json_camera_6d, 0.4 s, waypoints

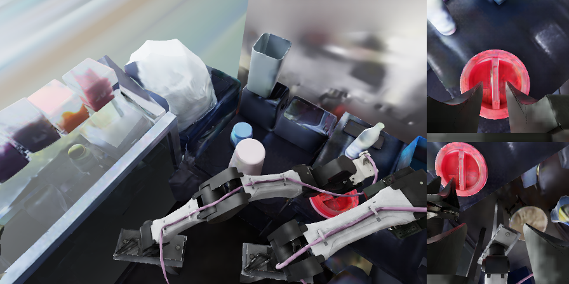R 437 181 666, 43 30 85, 37 80 -47, 80. L 436 139 856, 85 4 53, 27 83 -49, 31. Camera 1181, 2 -51 -86
{"right": {"position": [0.437, 0.181, 0.666], "rotation": [0.822, -0.518, -0.236, 0.372, 0.802, -0.467], "gripper": 0.080}, "left": {"position": [0.436, 0.139, 0.856], "rotation": [0.458, -0.556, -0.693, 0.267, 0.830, -0.489], "gripper": 0.031}}

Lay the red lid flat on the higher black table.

{"done": true}
